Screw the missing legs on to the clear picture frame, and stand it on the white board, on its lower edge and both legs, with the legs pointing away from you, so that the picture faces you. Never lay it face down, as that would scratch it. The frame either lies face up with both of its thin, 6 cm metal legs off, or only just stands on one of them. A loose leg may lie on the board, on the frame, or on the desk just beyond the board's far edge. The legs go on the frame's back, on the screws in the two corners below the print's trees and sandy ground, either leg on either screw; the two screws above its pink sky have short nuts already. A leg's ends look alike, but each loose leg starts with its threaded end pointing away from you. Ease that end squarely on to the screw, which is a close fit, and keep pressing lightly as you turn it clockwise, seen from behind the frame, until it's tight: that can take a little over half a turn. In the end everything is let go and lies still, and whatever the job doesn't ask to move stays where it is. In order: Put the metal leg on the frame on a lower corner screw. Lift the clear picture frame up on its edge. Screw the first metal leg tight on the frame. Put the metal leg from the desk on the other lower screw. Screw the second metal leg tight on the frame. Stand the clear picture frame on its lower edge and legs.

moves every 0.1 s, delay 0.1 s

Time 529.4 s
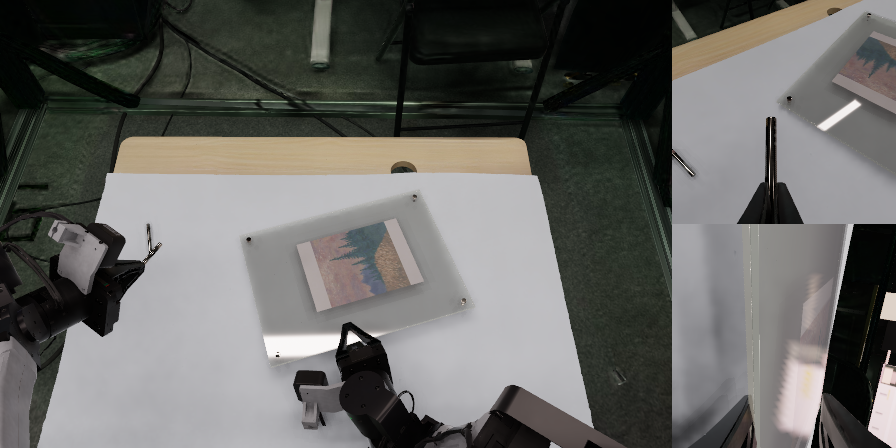C559 R502701322473542587482409538019 L432668334548554569582499443005

R495462511509503508477
R495462511509503508485
R495464511509504508493
R495470509508503505493
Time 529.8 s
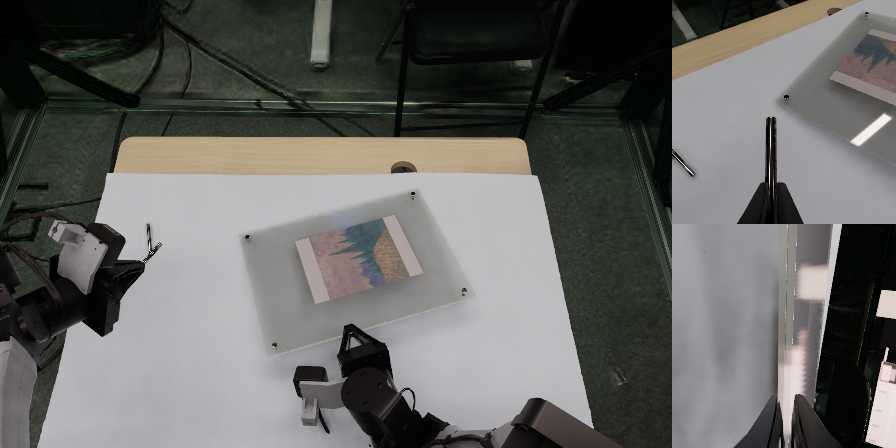C559 R502697323473540588486408538007 L432668334548554569582499443005

R496473509508502504494
R496474508508502504494
R496474508508502504494
R496474508508502504494
R496474508508502504494
R496474508508502504494
R496474508508502504494
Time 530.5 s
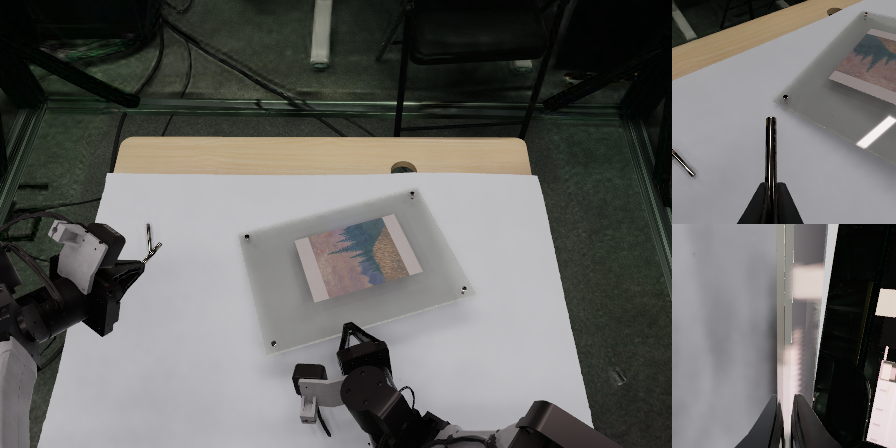C559 R502697323473540588487408537007 L432668334548554569582499443005

R497477507508502503494
R498483505506501502495
R500491502503501500495
R500494501
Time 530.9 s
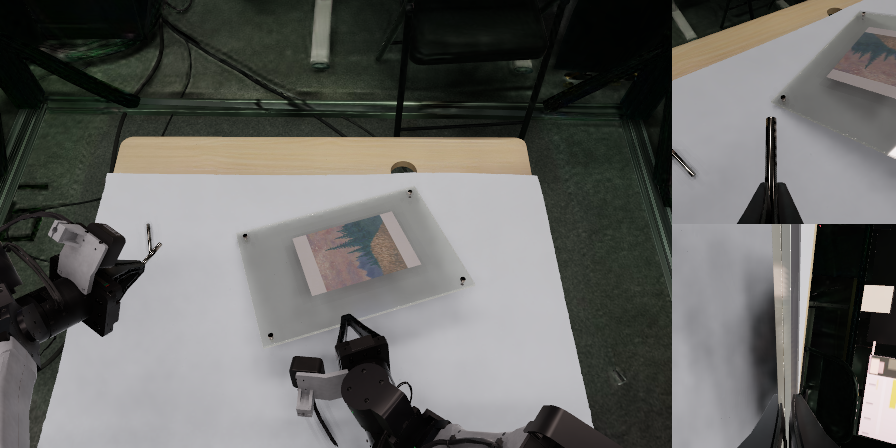C559 R501692325473534590490406533006 L432668334548554569582499443005

R500494501
R500496501
R500496501
R500496501
R500496501
R500496501
R500496501
R501497501
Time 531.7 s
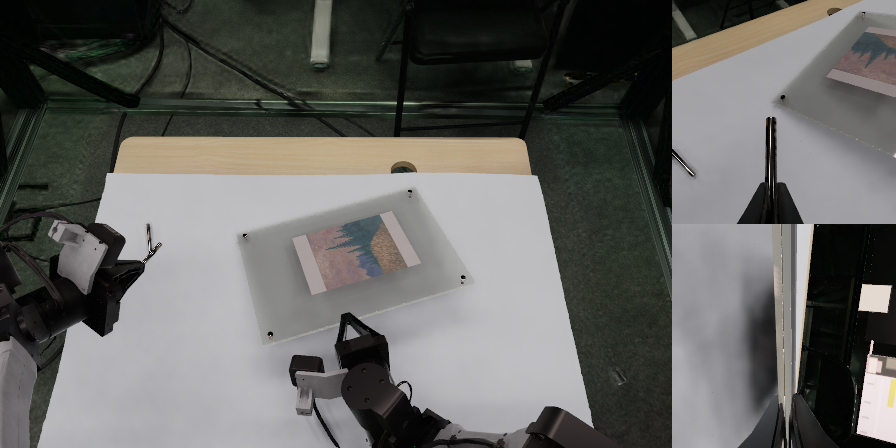C559 R501692325473534590490406532005 L432668334548554569582499443005

R501498501
R501498501
hold
hold
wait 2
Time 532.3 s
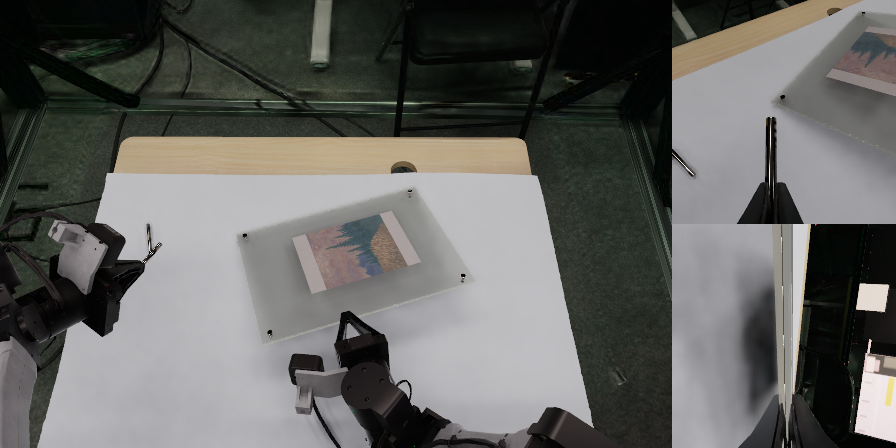C559 R501691325473533591490406532005 L432668334548554569582499443005

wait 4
R500496502498500499496
R499491504495500498496
R498487505493500498496
R498487506491500499496
R498487508490500500496
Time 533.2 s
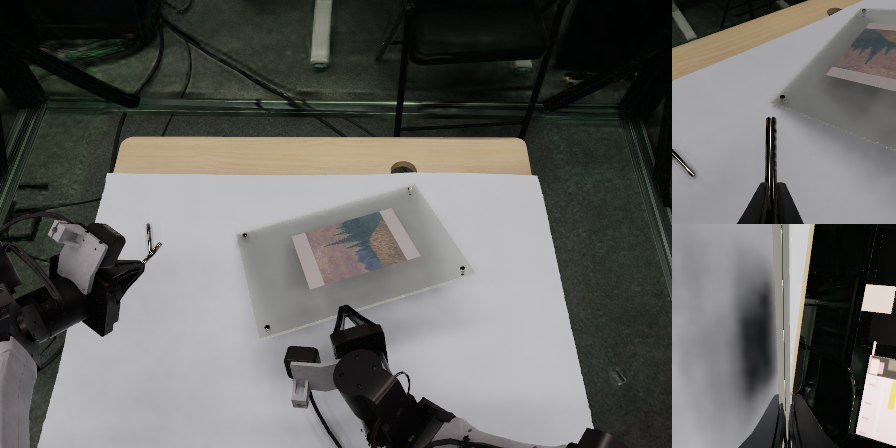C559 R500686326475540588486408538005 L432668334548554569582499443005

R498487509490500500496
R498486510489500500496
R497484511488500499496
R497483513487500499496
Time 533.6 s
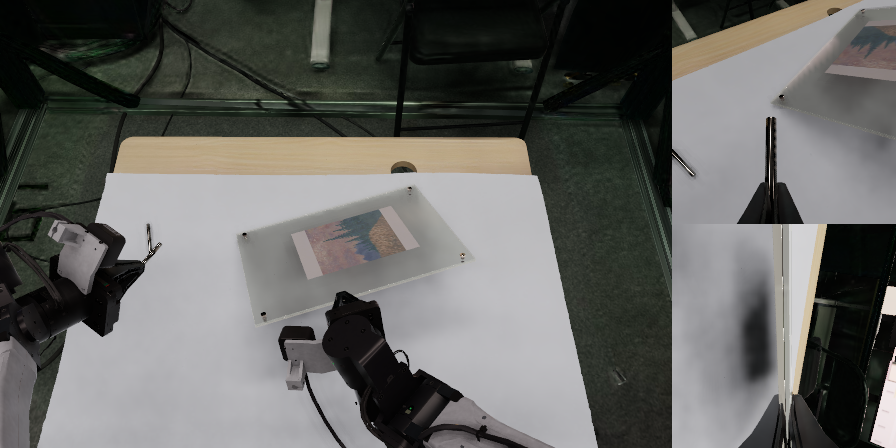C559 R499679330477553582483415550005 L432668334548554569582499443005

R496482514486500499496
R495483516485500499496
R492484518484500499496
R491486520484500498496
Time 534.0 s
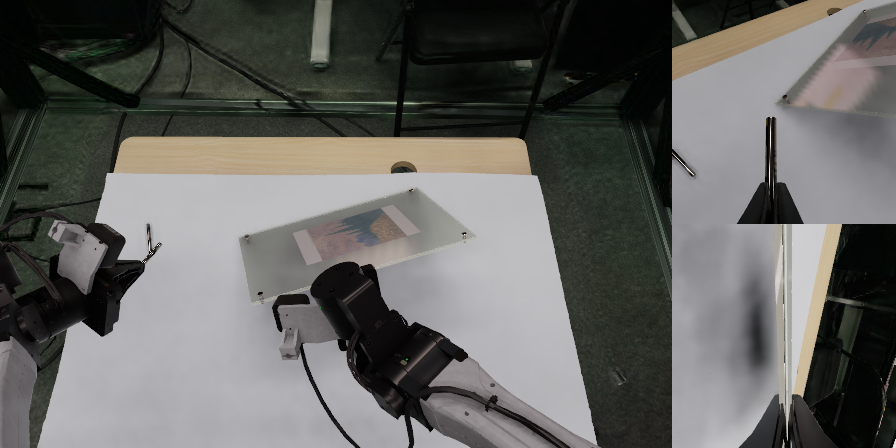C559 R498670335481566572479425563005 L432668334548554569582499443005

R491487521484500498496
R491489521484500499496
R491491521484500499496
R490493521484500499496
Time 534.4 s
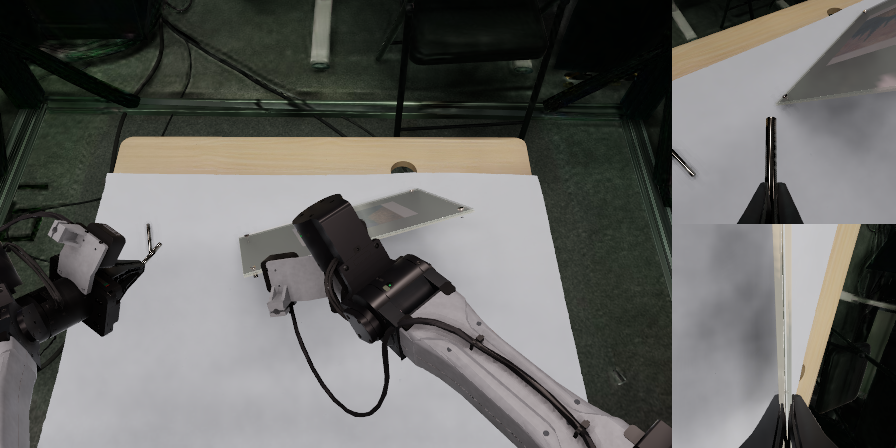C559 R497664341484577562477436573005 L432668334548554569582499443005

R490495520485500499496
R490497519486500499496
R491498519486500499496
R492501517488500499496
